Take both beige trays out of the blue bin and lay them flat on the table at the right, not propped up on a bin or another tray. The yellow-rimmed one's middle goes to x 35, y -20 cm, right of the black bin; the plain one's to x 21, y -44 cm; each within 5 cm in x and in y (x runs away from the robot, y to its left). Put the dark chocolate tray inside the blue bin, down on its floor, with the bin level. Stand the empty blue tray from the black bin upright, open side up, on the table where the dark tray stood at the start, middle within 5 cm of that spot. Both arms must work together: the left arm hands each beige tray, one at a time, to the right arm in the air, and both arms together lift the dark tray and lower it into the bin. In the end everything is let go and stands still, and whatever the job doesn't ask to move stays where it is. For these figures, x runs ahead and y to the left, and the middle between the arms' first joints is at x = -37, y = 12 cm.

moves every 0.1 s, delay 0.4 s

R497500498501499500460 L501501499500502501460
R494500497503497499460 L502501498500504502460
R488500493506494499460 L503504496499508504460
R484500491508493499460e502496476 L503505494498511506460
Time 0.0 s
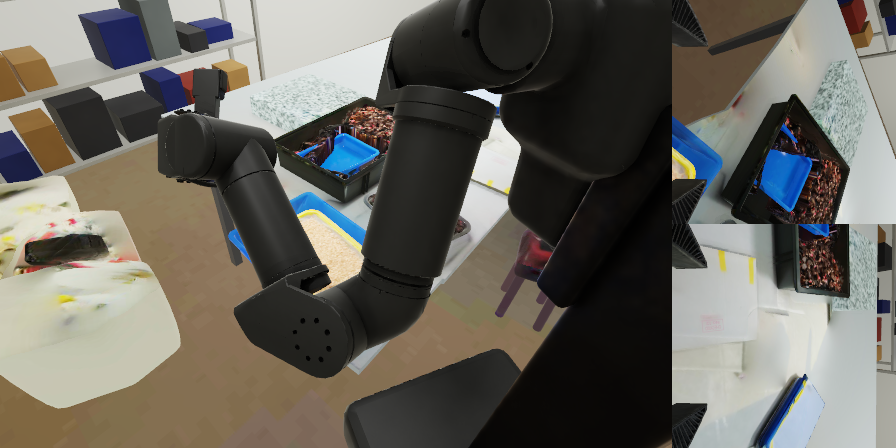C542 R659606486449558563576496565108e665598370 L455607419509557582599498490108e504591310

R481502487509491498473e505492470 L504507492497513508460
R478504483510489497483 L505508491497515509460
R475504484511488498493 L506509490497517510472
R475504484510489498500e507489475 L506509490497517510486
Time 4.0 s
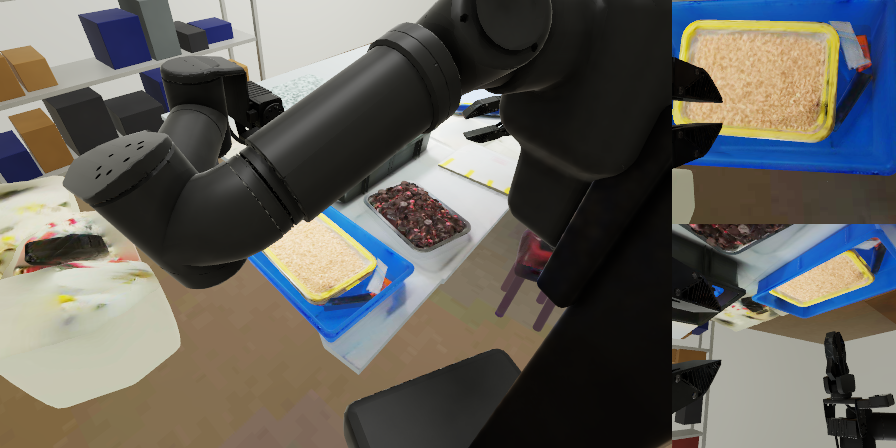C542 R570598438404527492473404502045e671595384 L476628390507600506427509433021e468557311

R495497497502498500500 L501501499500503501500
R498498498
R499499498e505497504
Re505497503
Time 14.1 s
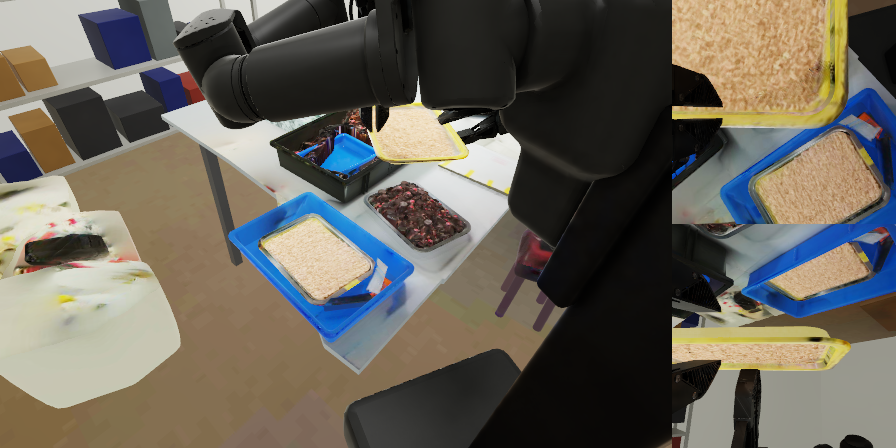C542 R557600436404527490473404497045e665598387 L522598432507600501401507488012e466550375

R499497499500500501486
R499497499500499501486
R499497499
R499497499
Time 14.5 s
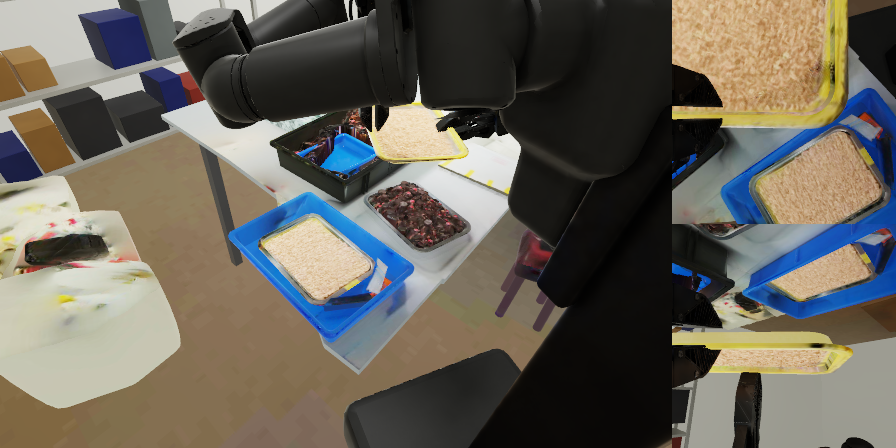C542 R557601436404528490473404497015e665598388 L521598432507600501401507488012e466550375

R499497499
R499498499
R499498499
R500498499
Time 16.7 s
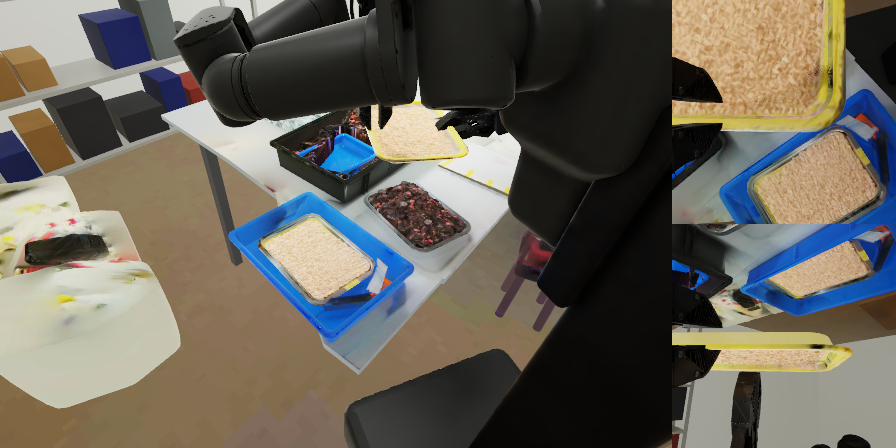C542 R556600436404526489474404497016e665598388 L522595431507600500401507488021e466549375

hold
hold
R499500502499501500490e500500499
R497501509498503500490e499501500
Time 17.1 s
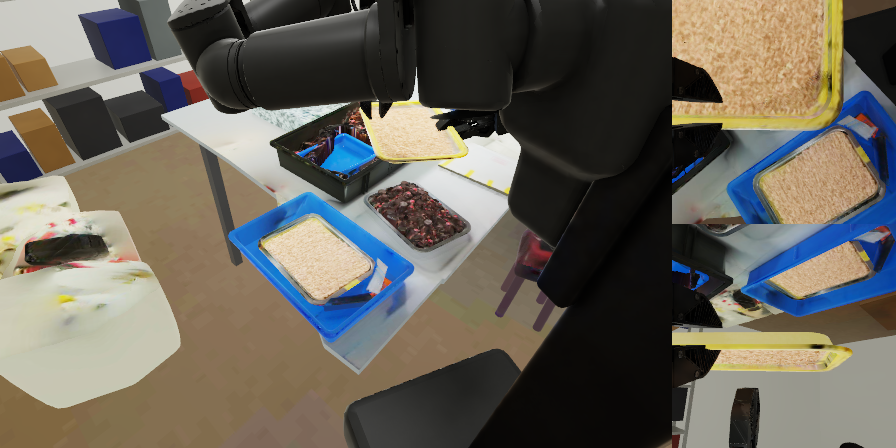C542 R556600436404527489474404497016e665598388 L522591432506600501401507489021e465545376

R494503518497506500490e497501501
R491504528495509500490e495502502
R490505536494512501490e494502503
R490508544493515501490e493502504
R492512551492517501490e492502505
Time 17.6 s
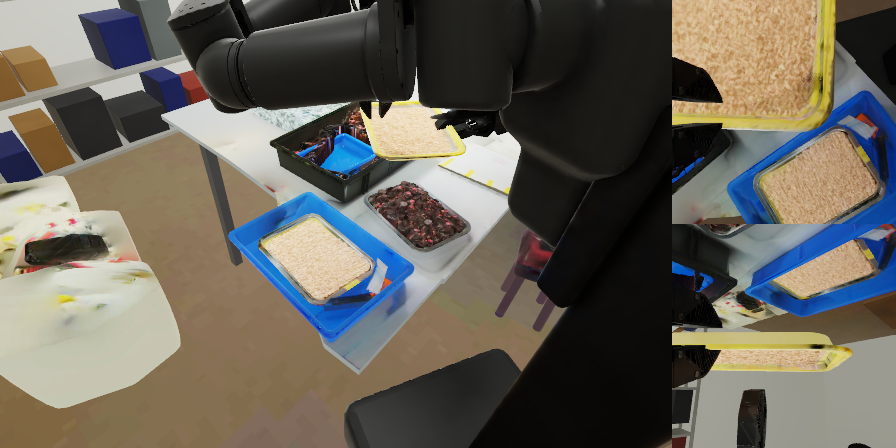C542 R556601439404527492473404500016e665598388 L522591432506600501401507488021e465545376

R494515558492519501490e490502507
R498518563493520501490e489502507
R503521566493522500490e488502508
R508524568494524500490e488502508
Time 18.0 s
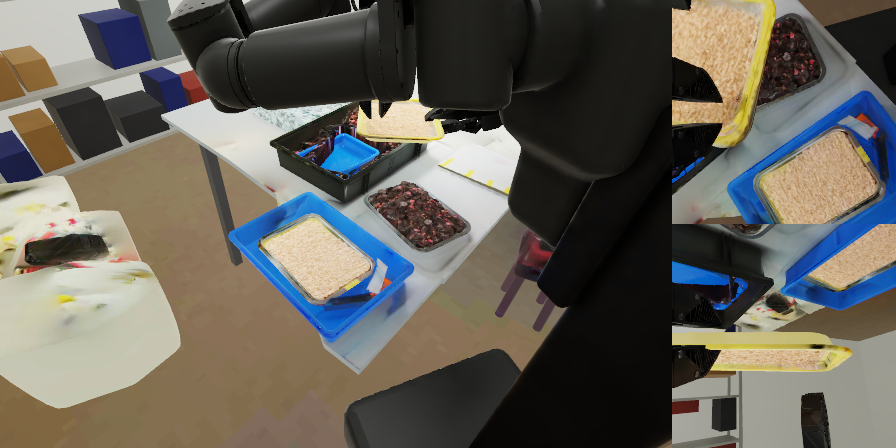C542 R553604456404526509475404514016e663598390 L522590432507600501401507488021e465545376

R514525568495524499490e488502508
R521527566496525498490e487502509
R528526565498526498490e487501508
R533526559499525497490e487501508
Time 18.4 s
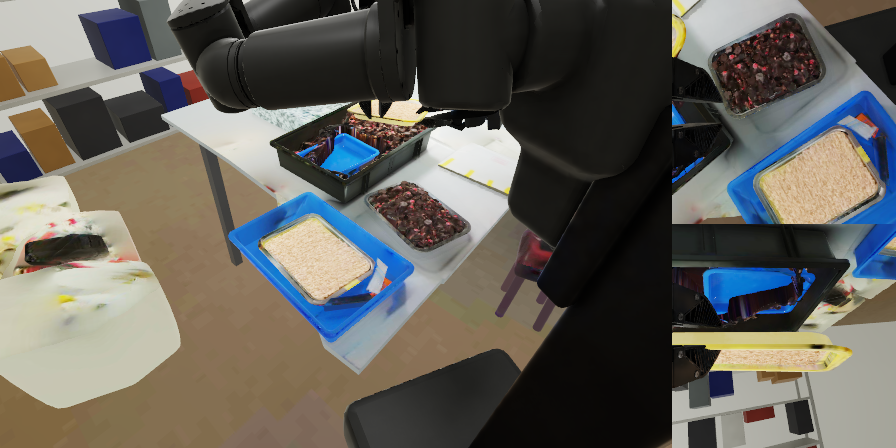C542 R555614487413529539484407533016e658599393 L522590432507600501401507488021e465545376

R538524554500525496490e487501509
R541520548501524495490e487500509
R543516541502523494490e488500509
R544511535504522494490e488500508
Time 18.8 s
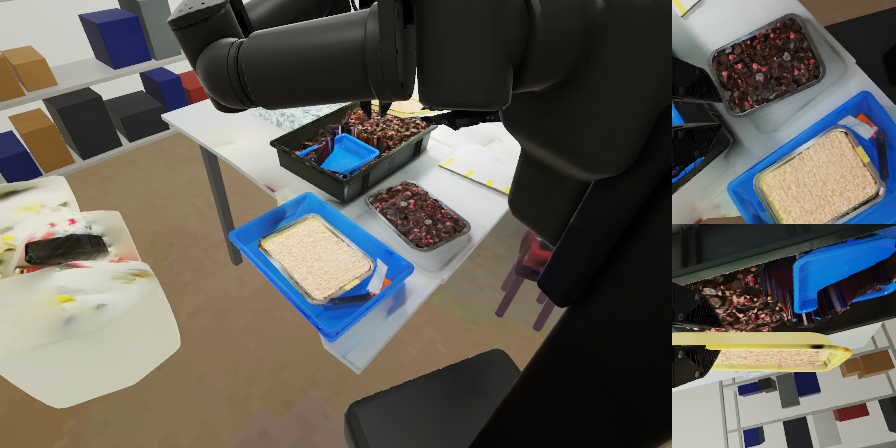C542 R569627514435534567495409542016e654600395 L522590432507600501401507488021e465545376

R544507529505520494490e489500508
R541504523505518493490e489499507
R538499518505516493490e490499507
R533496513505514494490e491499506
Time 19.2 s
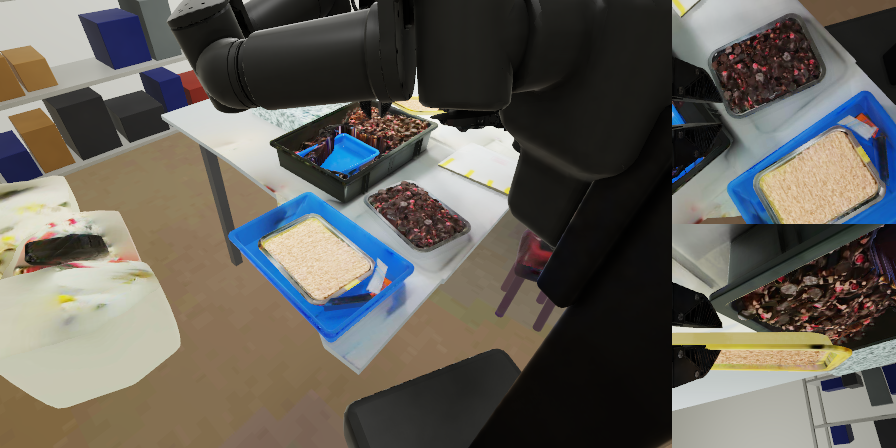C542 R589635532465537586502408540016e649600398 L522590432507600501401507488021e465545376

R528494509505512495490e493499505
R522494506504509495490e494499504
R514493505503506496490e495499503
R507494503502503498490e497499502
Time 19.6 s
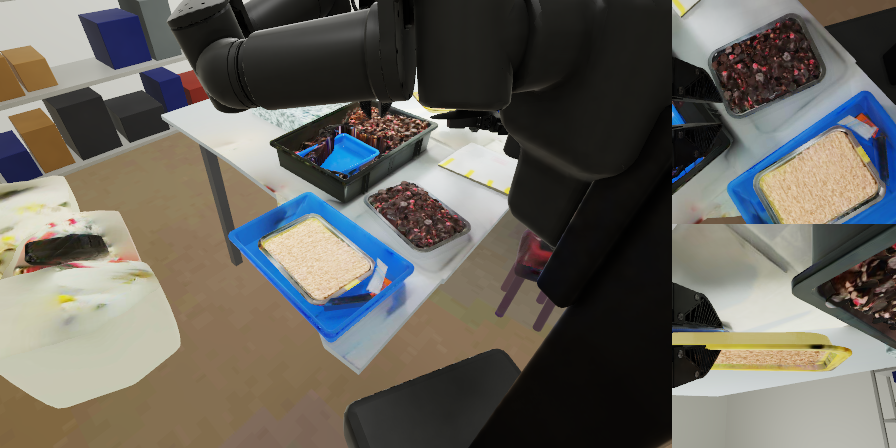C542 R607637539491533594503406534016e646600401 L522590432507600501401507488021e465545376

R500494502e498500502
R498495502
R498495502
R499495502
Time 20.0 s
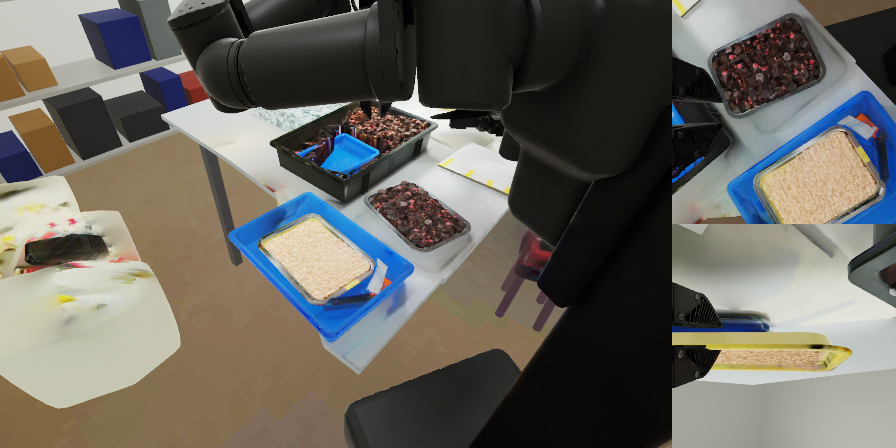C542 R615636541502531595502405531016e644599402 L522590432507600501401507488021e465545376

R499495501
R499496501
R499497501
hold
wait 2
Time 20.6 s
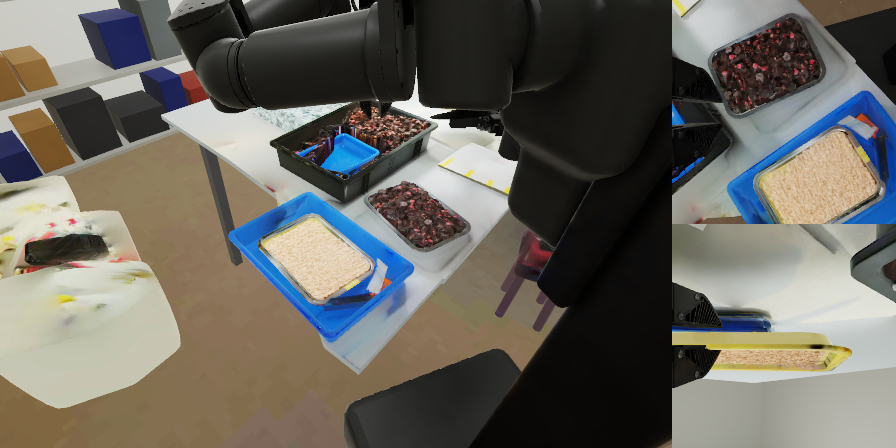C542 R615635541502530595501405530016e644599402 L522590432507600501401507488021e465545376

hold
R498503500 L498502498
R497506500 L496504496500499500500
R494515501498500500490 L492509492500497500500
R493520502496500500490e498496512 L490512489500496500500e489487482
R490525502495500500490e497494516 L486515485500495500500e487484477
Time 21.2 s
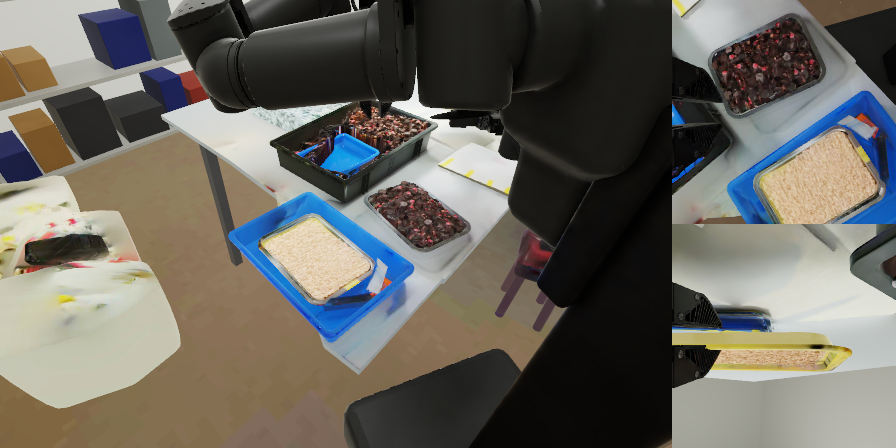C542 R614635541502530595501404530016e644599402 L521591432507600501401507488021e464545375

R491525504496500499490 L481515484500495501500
R490527504496500499490 L482517483499495501500
R489527503496500500490 L484519482499495500500
R491525502496500500490 L485519482499494500500
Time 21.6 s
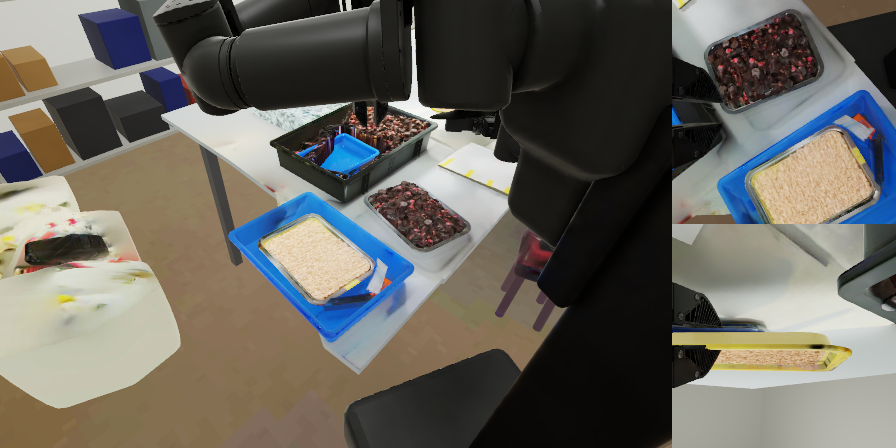C542 R612641541502533594502406533016e642599405 L518594429508600502402508484021e462543370

R494522501e494493514 L483518482500494500500e494493473
R497518501e498494513 L484518483500494500500e495493474
R500513501 L482517482499494501500
R501509501497500500490 L484518482499495500500
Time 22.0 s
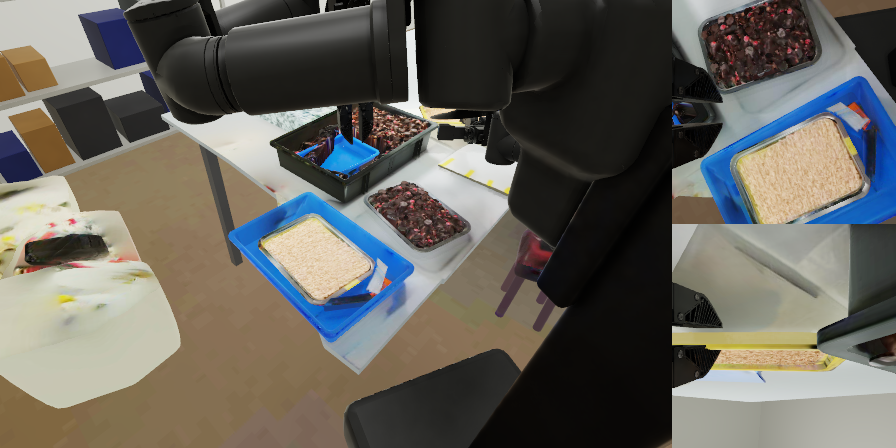C542 R608652543503538592501408538016e637596410 L510602422507600502404507475021e458541358

R500508501494500500490 L484518482500495500500
R499504503491500500514 L484518481500495500500
R501503503487500500511 L484518481499494500500
R503502503484500500520e513490516 L484519482499494500500
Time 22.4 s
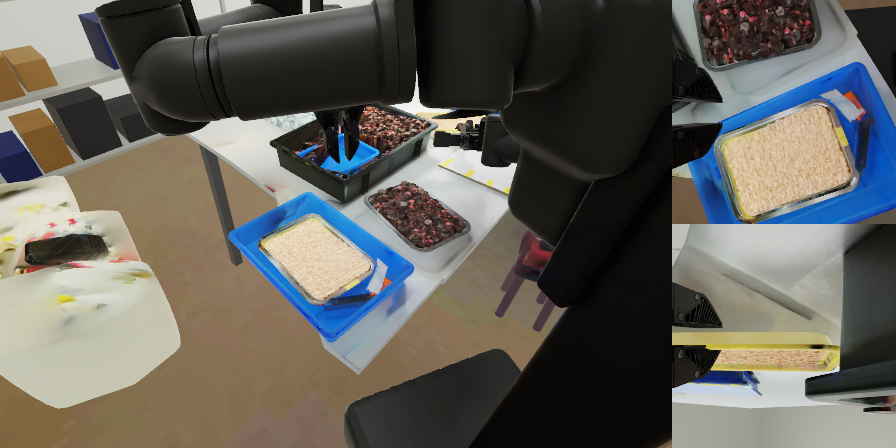C542 R607657543503539592501408539016e635594414 L504608416507600503406507467021e456539349

R503501503482500501513e512486521 L484519482499494500500
R502500498483500500517 L484518482499494500500
R502501493485500500511 L484518482499495500500
R501497487491499500507 L484518482499495500500
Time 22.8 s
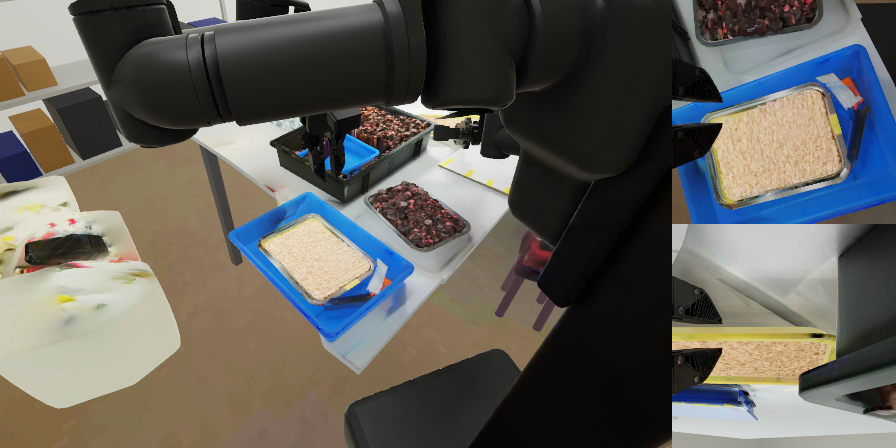C542 R607659544502555583503417555027e637592418 L496616409506600504409507459021e456537338

R502494484495500500500 L483519482499494501500
R499495477499498500500 L482519482500494501500
R497495474501495501500 L483518481500494500500
R497500470501492501500 L483518481499494500500
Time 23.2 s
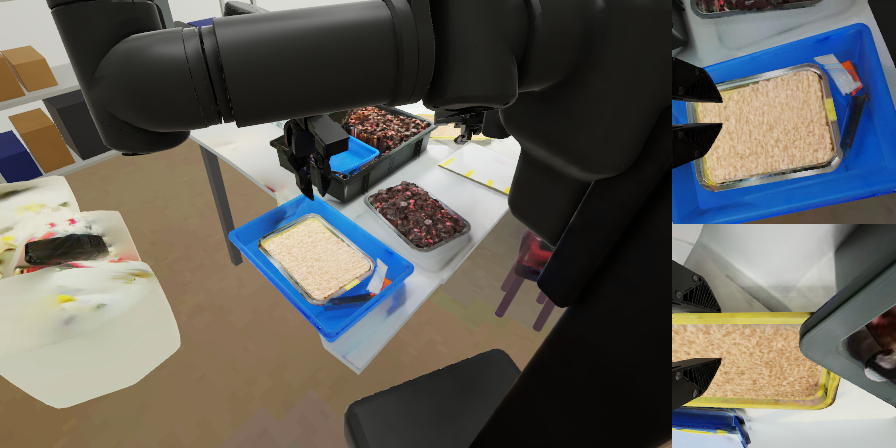C542 R606658543501570572503428570042e640589422 L490622403506600504412508453021e456535331

R497501469501490502500 L483518482499494500500
R495500469501488503500 L483519482499494500500
R495499469501488503500 L483519482499494500500
R495495469501488502500 L486521485499495500500
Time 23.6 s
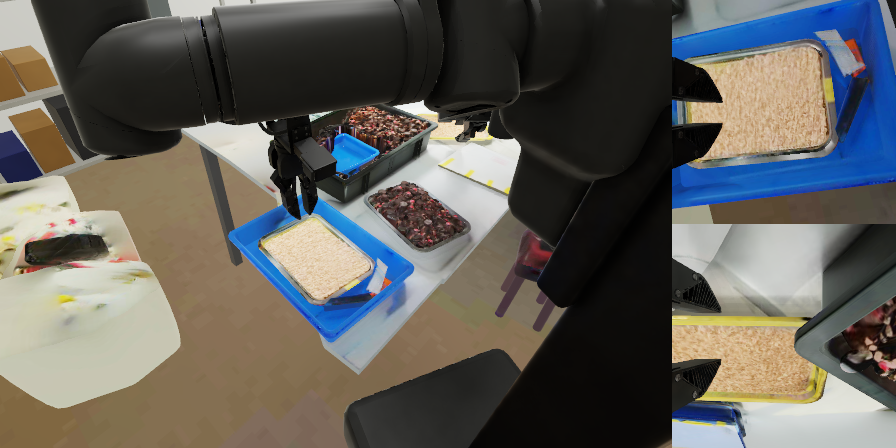C542 R604653536497569572500428569043e648591417 L483629397506600505416507446021e457532325

R495493469501488502500 L488523487499496500500
R494490469501487503500 L494518492
R494489467501486503500 L497513495
R496491471501488502500 L499508499
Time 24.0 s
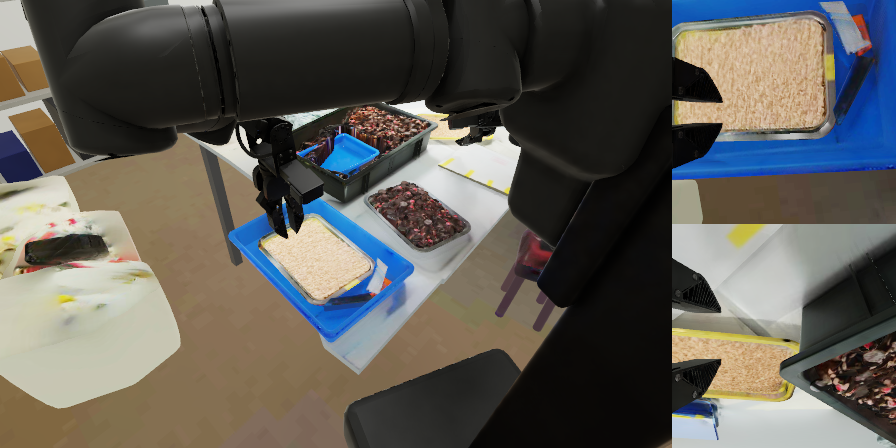C542 R600650525481565573491424565043e662592409 L477637391506600505421508439021e458530321

R496491471501489502500 L500507498500499500500
R494488469502487502500 L501506499
R495490471501488502500 L501506499
R496491472501489502500 L501506500
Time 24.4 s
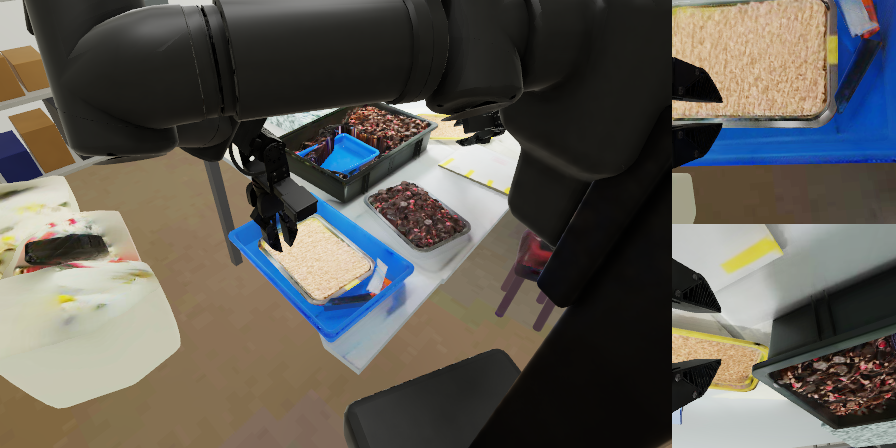C542 R596643514464561571483421559043e674589403 L474643388506600505423507437021e458531321

R494488470502487502500 L500506500
R495490472501488502500 L500505500
R496490472501489502500 L500505500
R494488470502487502500 L501506500
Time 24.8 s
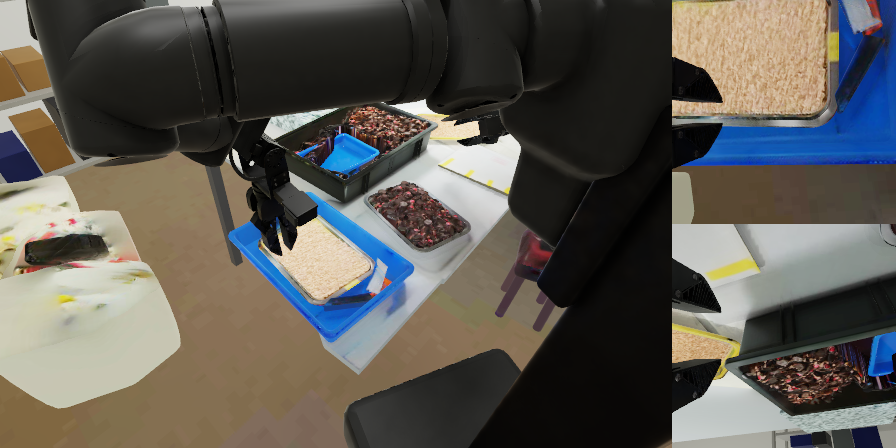C542 R591635502448555565476417551043e685582399 L474645388506600505423507436021e458531322

R494490472501488501500 L501505499
R495490474501489502500 L501503499
R493487471502487503500
R495490473501488501500
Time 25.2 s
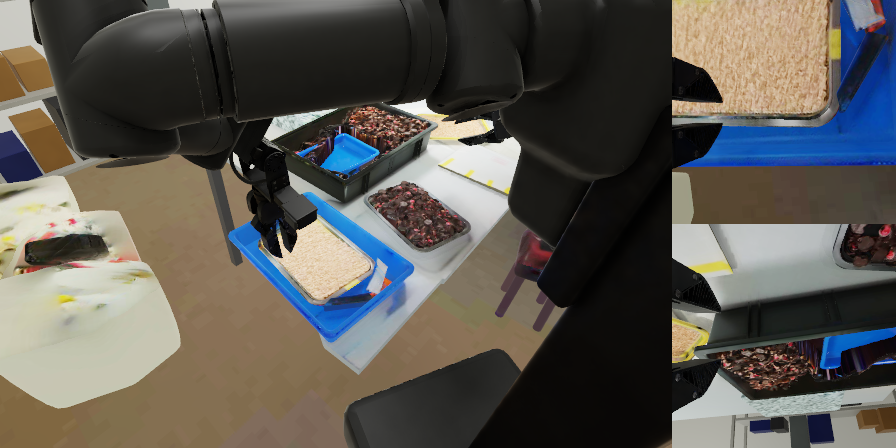C542 R586628490434550556471414542043e692575398 L474647388506600505423507436021e458532322

R495490474501489501500
R493487471502487503500
R494489474502488502500
R495489475502489501500
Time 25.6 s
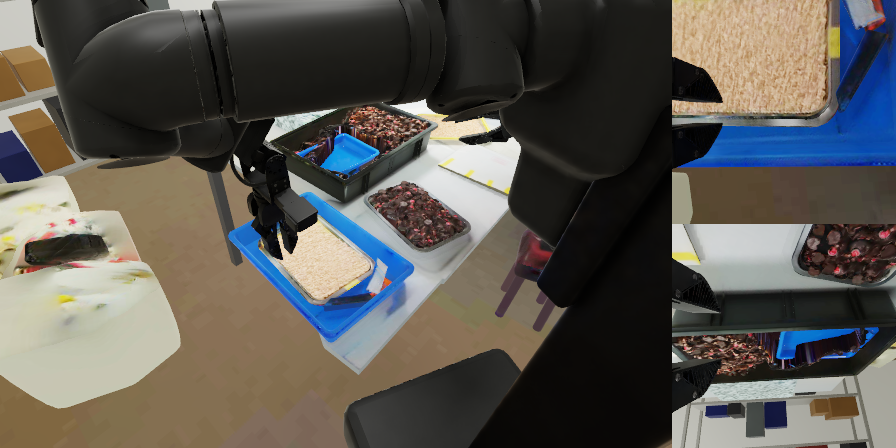C542 R583622481424545547468412534043e697569399 L474648388506600505423507436021e458532322

R493486472502487502500
R494488474501488502500
R494487477502489502500
R493485474503488502500
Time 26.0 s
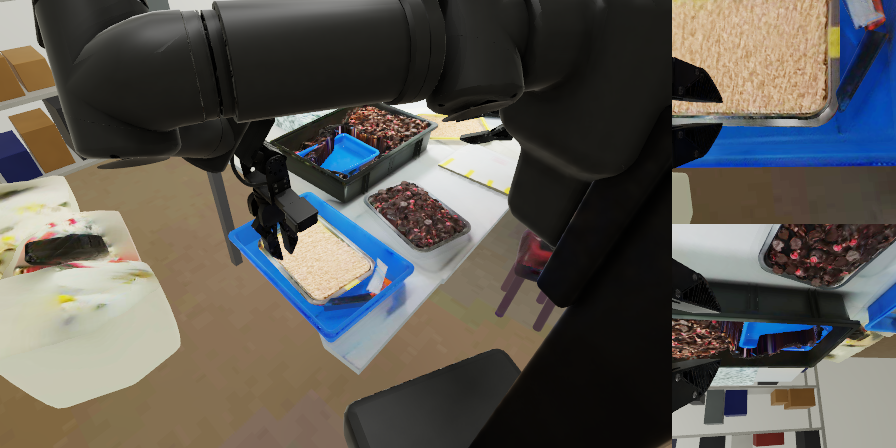C542 R579615469414540533467409524043e701562401 L474648388506600505423507436021e458533323

R493487476502488502500
R493486476502488502500
R493486476503488502500
R493487477503489502500
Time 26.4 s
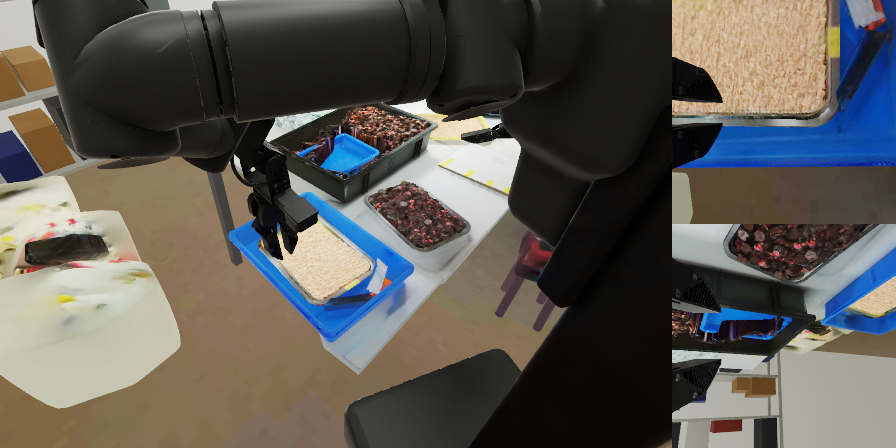C542 R575608457408535518467407514043e702559403 L474648388506600505423507436021e458533323

R496494488501494501500
R497495490500495501500
R497495488500495501500
R497495490501495501500
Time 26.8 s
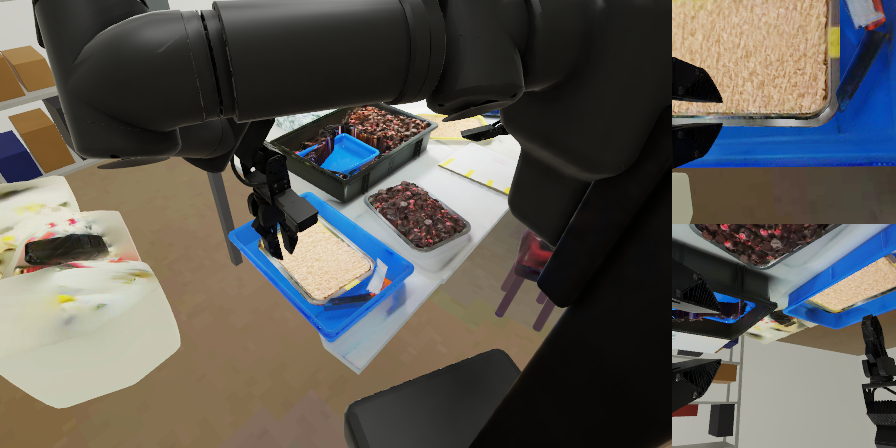C542 R571601446405531503469405504043e701557405 L474648388506600505423507436021e458533323

R497496491501496501500
R498497494500497500500
R499499495500497500500
R499499496
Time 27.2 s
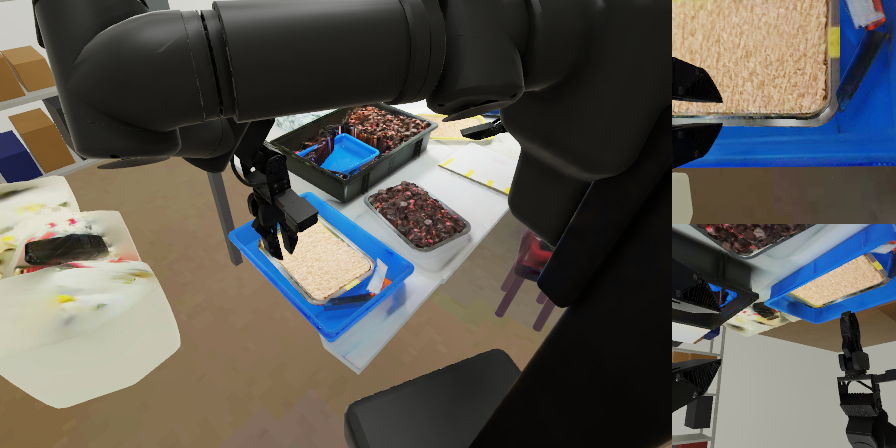C542 R570599442404529497471404501043e701558406 L474648388506600505423507436021e458533323

R500501497499499500500
R500500496499498500500
R499500496
R499500498500499500500
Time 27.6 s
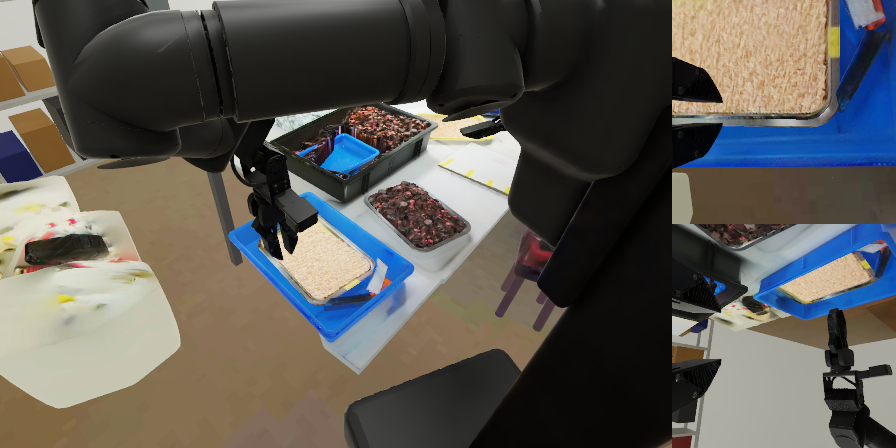C542 R569596439404528492472404498043e700559407 L474648388506600505423507436021e458533323

R500501498
R501502500
R501503500
R501503500
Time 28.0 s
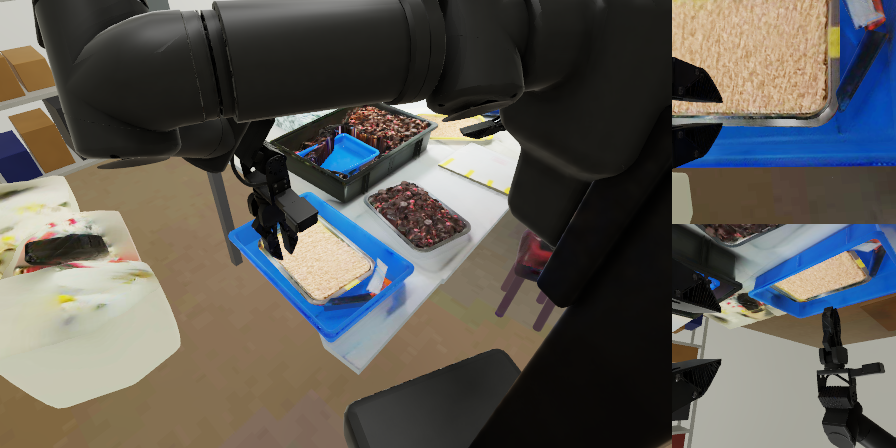C542 R568595437404527490473404497043e699559407 L474648388506600505423507436021e458533323

R501502501
R501502501
R501502501
hold
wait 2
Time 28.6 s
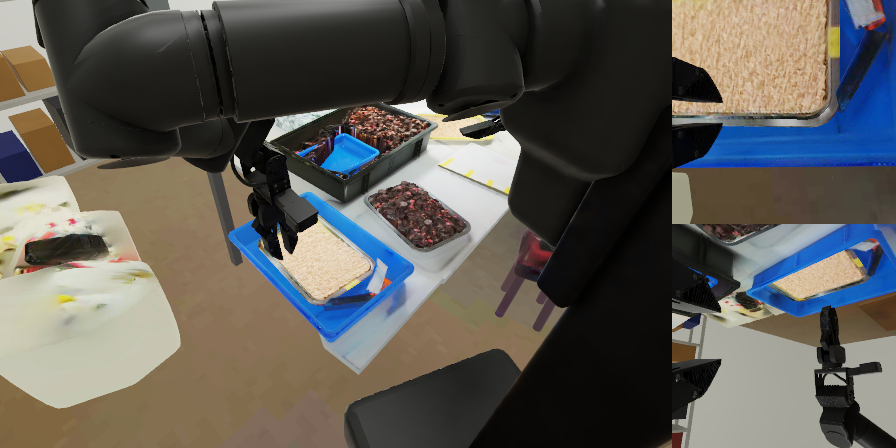C542 R568595437404527489473404497043e699559408 L474648388506600505423507436021e458533323

hold
L500503500
L500506501
L500511500
L500515500
L501517499
L501515499
L501512499
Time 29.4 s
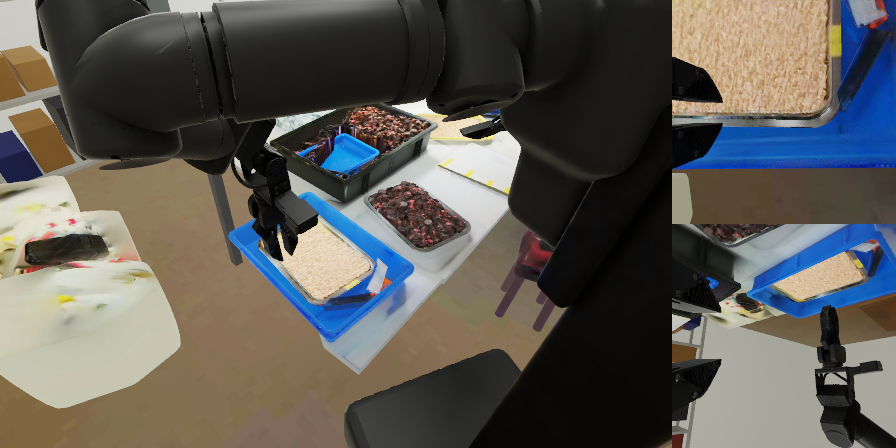C542 R568596437404527489473404497043e699559407 L474650388506600505423507437021e458533323

L500508499
L500506499
L500506499
L500506500
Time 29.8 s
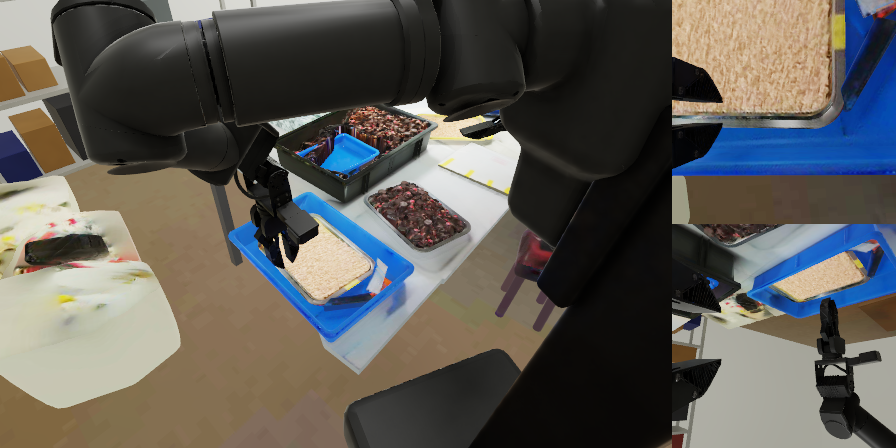C542 R568596437404527489473404497043e699559407 L474656388506600505423507436021e457536326

L500506500
L500504500
L500504499
L500505500
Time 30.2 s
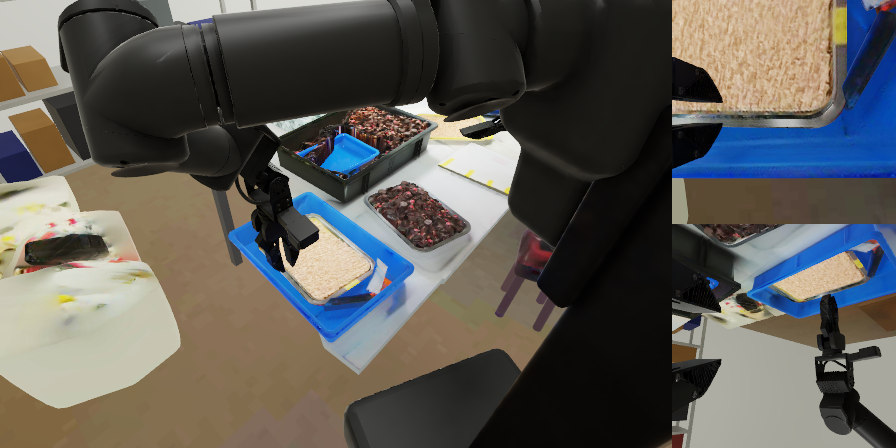C542 R568596437404527489473404497043e699559407 L474658388506600505423507436021e457537327

L500503500
hold
hold
hold
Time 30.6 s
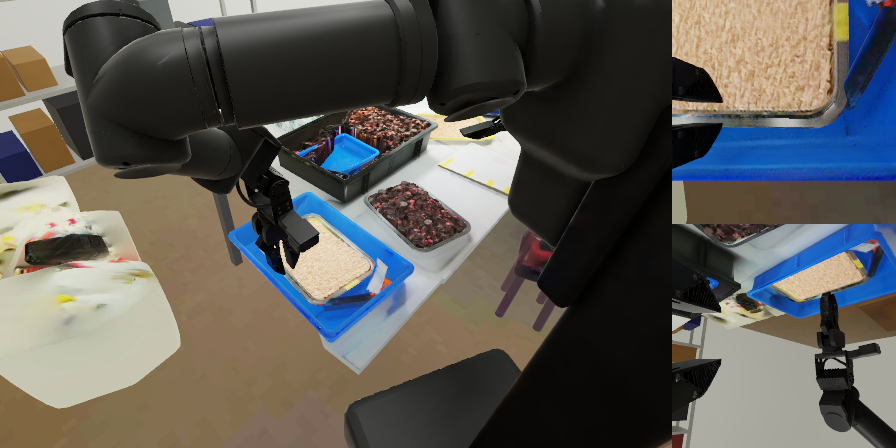C542 R568596437404527489473404497043e699559407 L474661388506600505423507436021e457538328

L500500499500500500479
L500500499500500500479
L500500500500500500486
L500500500500500500488
L500500500500500500488
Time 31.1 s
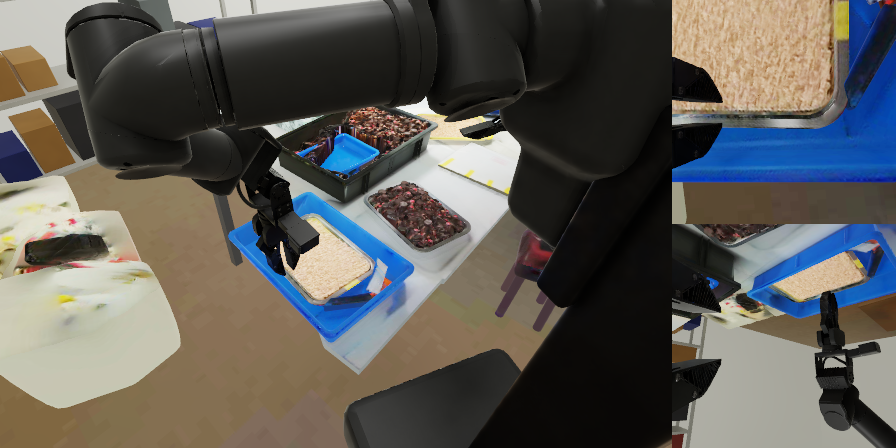C542 R568596437404527489473404497043e699559407 L474661388506600505423507436017e457539328

L500500500500500500488
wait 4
L500499500
L500497500
L500491500
L501486501
L501478503
L500472504
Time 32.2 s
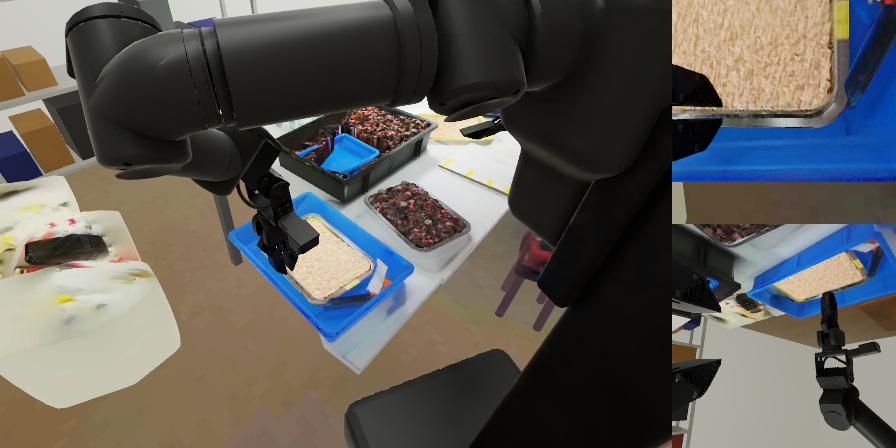C542 R568596437404527489473404497043e699559407 L474661388505600505423507436012e457538327

L502467506
L504465508501502500490
L510465514501504500490
L515466519501506500490
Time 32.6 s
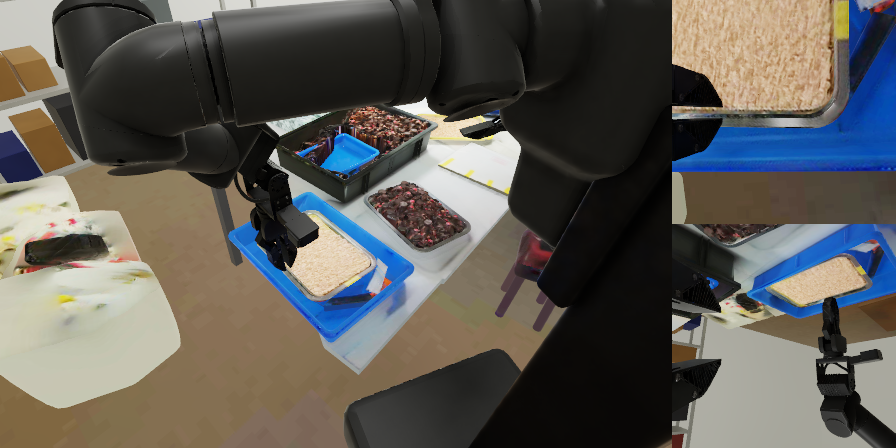C542 R568596437404527489473404497043e699559407 L474655386505600504423506436012e458536325

L523467526502508500490
L528468531502510500490
L532469533502511499490
L532469534502512499490
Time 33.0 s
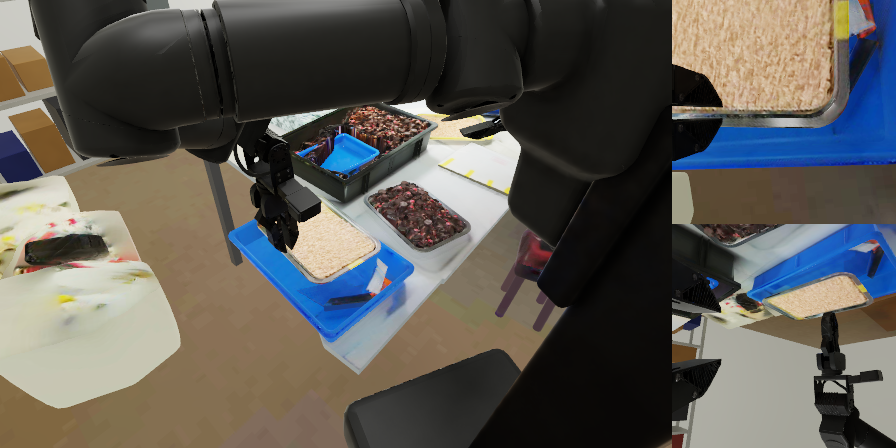C542 R568596437404527489473404497043e699559407 L477641390505600502421506439012e458532324

L532469534502512500490
L532469534502511500490
L533469533502511499490
L532468533502511499490e502519538
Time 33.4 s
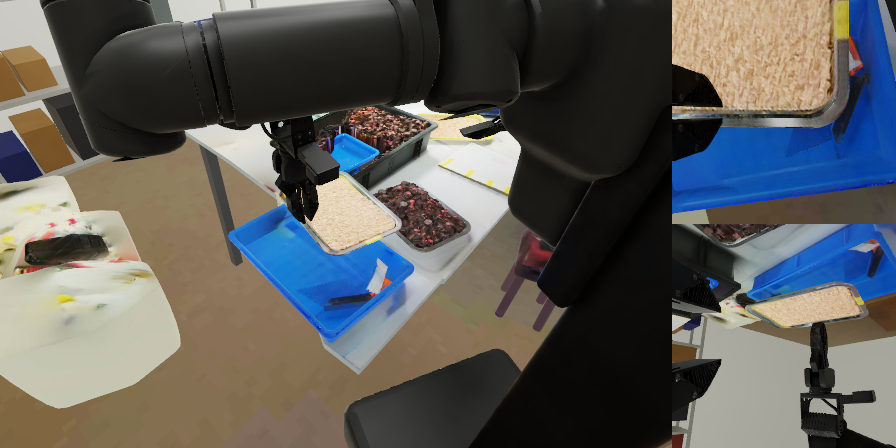C542 R568596437404527489473404497043e699559407 L487630399506600502414506449012e457535329

L531468533501511500490e505519541
L533470533501511499490
L532470533502511499490
L530469533502511500490
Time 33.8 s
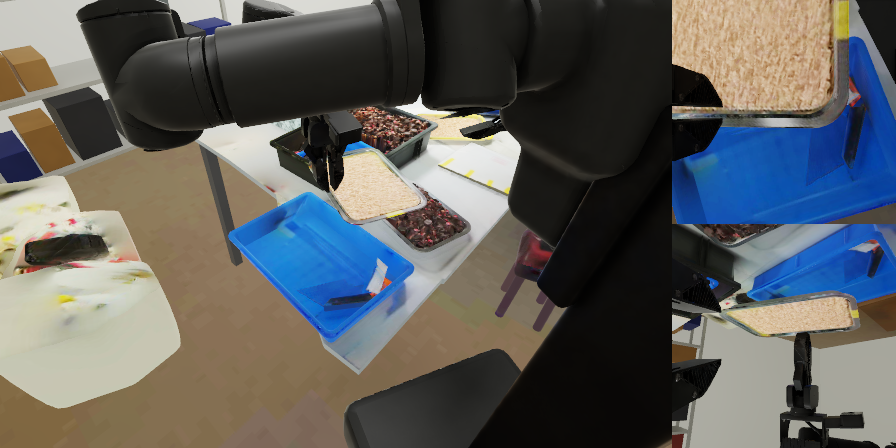C542 R568596437404527489473404497043e699559407 L501617412505600501407506465012e457541345

L527472529502510500490
L525475526501508499490
L517482518501506500490e507484526
L512488513501504500490e504480518
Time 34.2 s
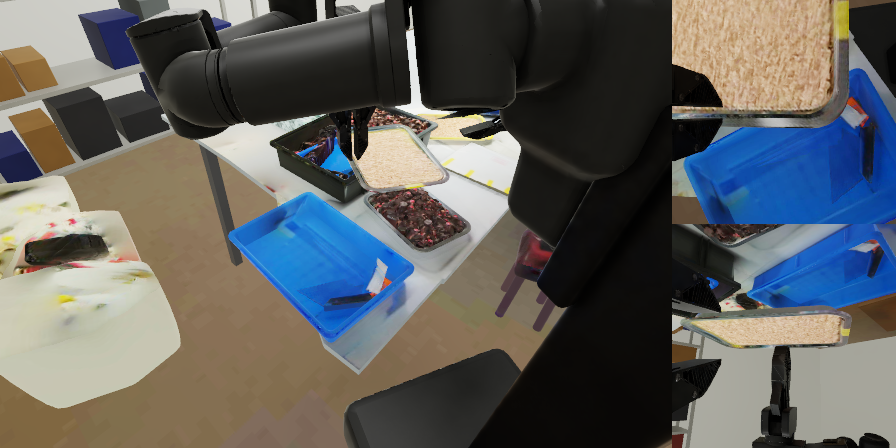C542 R568596437404527489473404497043e699559407 L513606424506600500402506479012e460545362

L503493506
L501496503
L501498501
L501498501
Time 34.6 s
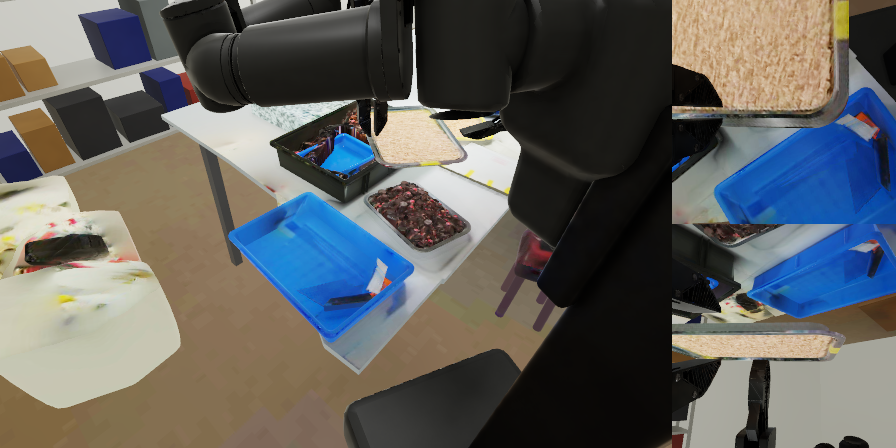C542 R568596437404527489473404497043e699559407 L521599431507600501401507487012e463543373

L501498501
L501498501
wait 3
R496501499
R492503499
R485503499
R483504500
R487502500
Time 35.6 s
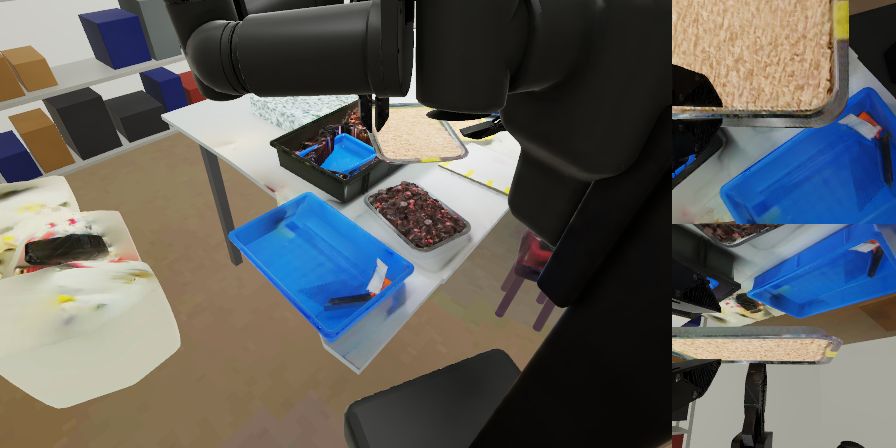C542 R568596437405528489472404497043e699560408 L521598432506600501401506488012e463541375

R489501500
R489502500
R489502500
R491501500
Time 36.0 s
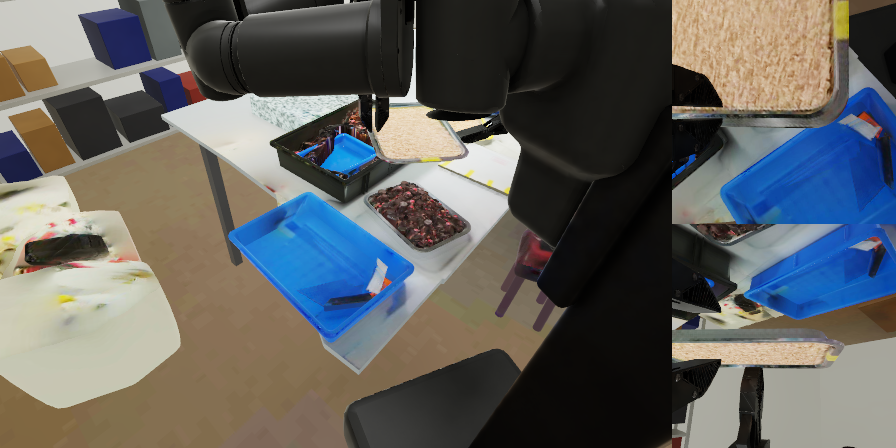C542 R563598437405528489472404498043e696565408 L521598432506600501401506488012e463541375

R493500500
R496500500
R496500501
R495501501500499501500
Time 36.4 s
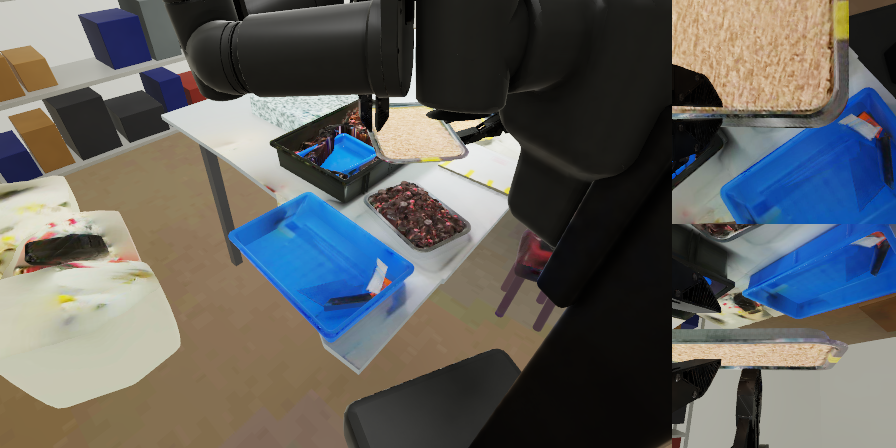C542 R559599436405528489472404498043e694568408 L521598432506600501401506488012e463541375

R494501500
R494500500
R496499500500500500460
R498499501500500500460
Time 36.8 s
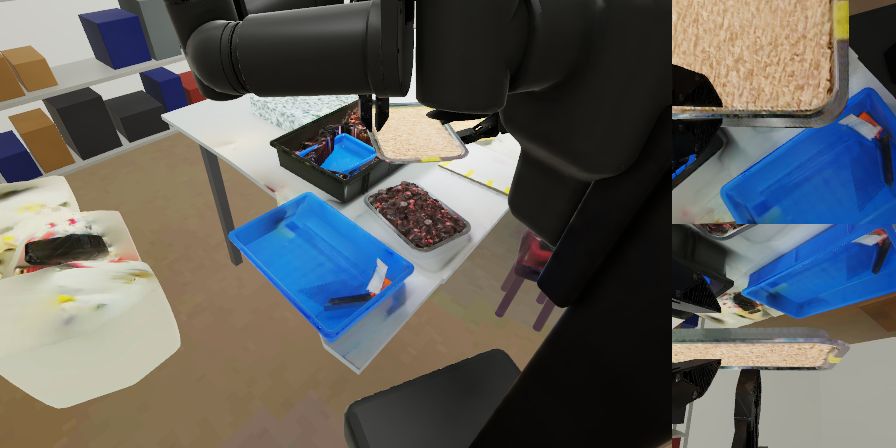C542 R558600436404527489473404498043e692570408 L521598432506600501401506488012e463541375

R499499501500500501467
R498497500500500501486
R498496499500500501486
R498496499501500501486
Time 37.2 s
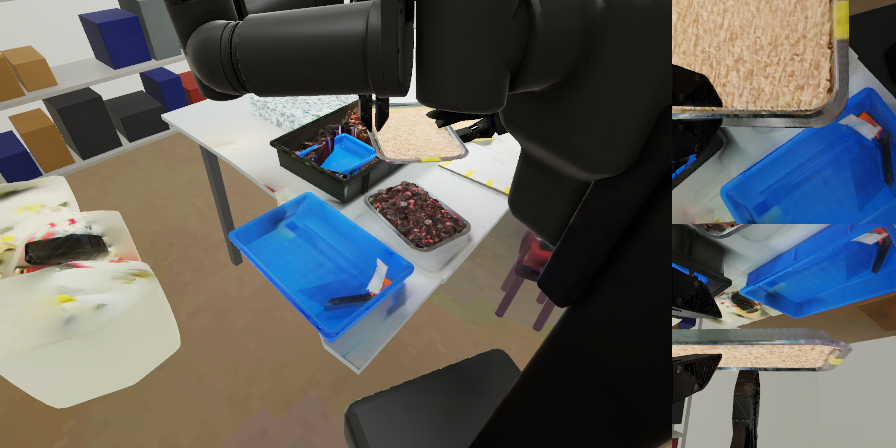C542 R556601436405528489472404498015e691571409 L521598432506600501401507488012e463540375

R498496499
R499496500
R499497500
R499497500
